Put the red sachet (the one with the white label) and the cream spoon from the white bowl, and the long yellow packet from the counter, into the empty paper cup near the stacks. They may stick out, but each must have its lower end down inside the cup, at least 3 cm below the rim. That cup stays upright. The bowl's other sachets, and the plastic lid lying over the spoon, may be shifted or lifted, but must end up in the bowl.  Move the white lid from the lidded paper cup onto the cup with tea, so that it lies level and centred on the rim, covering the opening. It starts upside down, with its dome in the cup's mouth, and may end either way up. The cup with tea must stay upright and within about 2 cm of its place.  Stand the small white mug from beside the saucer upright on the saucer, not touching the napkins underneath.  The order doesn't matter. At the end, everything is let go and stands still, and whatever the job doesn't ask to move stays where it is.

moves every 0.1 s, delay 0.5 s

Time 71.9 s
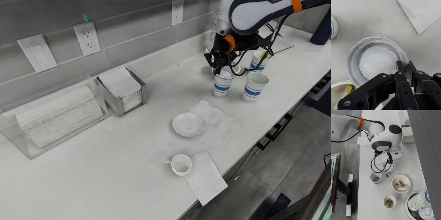C548 R553613410501600500401501485010e633507330

R496473492501499500540
R490475479501496500536
R486480465500494500526
R484489454499492499516
R491494460498494499507
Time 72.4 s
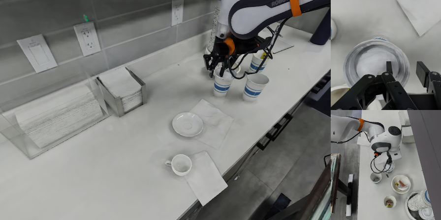C548 R553616409500600499401500484050e632506330

R492496460498494499500
R491497460499493499500
R488497455499492500500
R490496464499494500500
R490496463499494501500
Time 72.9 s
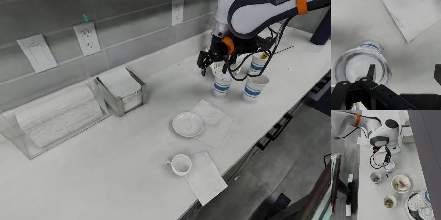C548 R546612400500600501403500477086e632505326

R489496462500493501500
R486497457499492501500
R490496465499494501500
R489496463499494501500
R488496462499494501500
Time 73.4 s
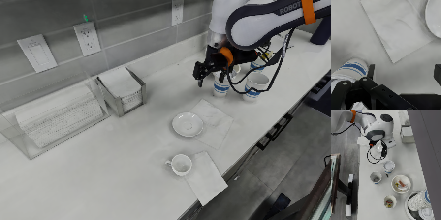C548 R542613387501600500405502469086e631503321

R485497457499493501500
R489496465499495501500
R488496464500495501500
R488496463500494501500
R486497458500493501500
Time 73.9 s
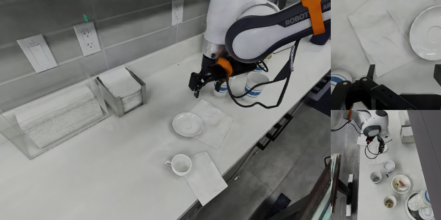C548 R536615374501600501408501460086e631502318

R490496467500494501500
R489497466500494500500
R488497465500494500500
R485499460500493500500
R489498469500495500500
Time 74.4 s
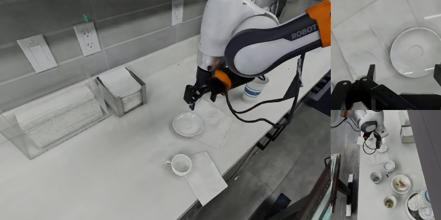C548 R530617360501600500412501452086e630502315

R487500468500494500500
R486501468500493500500
R483503463501492500500
R486503472501494500500
R484504470501494500500
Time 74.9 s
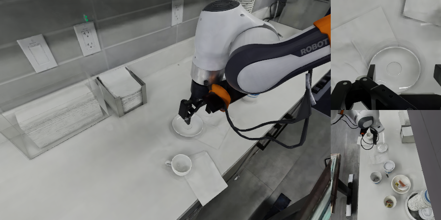C548 R525618346501600500417500445086e628502313

R483505469500493500500
R481506467500492500500
R483504473500494500500
R484505477501495500500
R484505482501495500500
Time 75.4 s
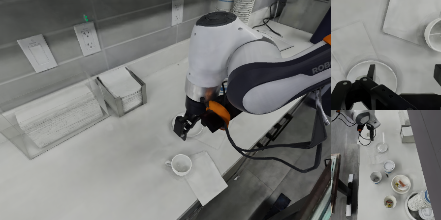C548 R520619333501600500422500438086e626502311

R485505484500496500500
R485504486500496500500
R486503489500497500500
R487501492
R488500493500498500500
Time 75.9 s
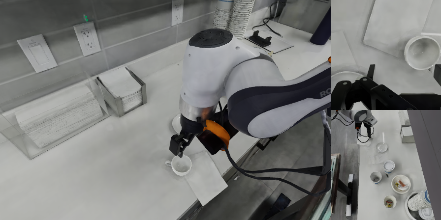C548 R517623322500600500427501432086e623503310

R488499493
R488499493500498500500
R489500493
R490499496
R491498498
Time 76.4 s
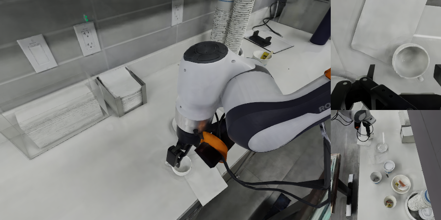C548 R514625317501600500430500429086e620504311

R492496500
R492496501
R493495501
R493496501
R494496501
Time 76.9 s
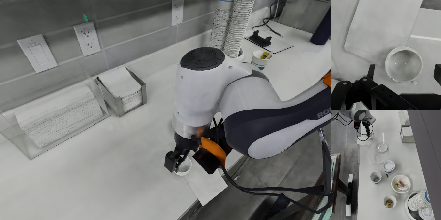C548 R513627314501600500431500428086e619505311

R497498500
hold
hold
R502500500
R502499500
